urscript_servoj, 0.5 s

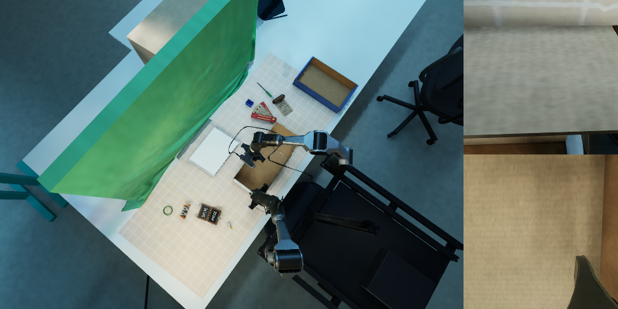R joints 32 131 -106 13 66 -65, 381 -10 34, -5 21 -98, 100 2 -5, 24. L joints -51 91 -39 47 34 92, 256 136 41, 45 4 -89, -5 100 2, 8. Camera 319 238 1218, 13 -16 -98, -78 -63 0
servoj([0.5540, 2.2902, -1.8471, 0.2272, 1.1471, -1.1327]) # right
rq_move(194) # right
servoj([-0.8972, 1.5850, -0.6795, 0.8156, 0.5935, 1.6036]) # left
rq_move(234) # left

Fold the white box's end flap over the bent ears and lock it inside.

servoj([0.5429, 2.1660, -1.8284, 0.2359, 1.1639, -1.1231]) # right
rq_move(188) # right
servoj([-0.8596, 1.5664, -0.6605, 0.8220, 0.5641, 1.6333]) # left
rq_move(255) # left
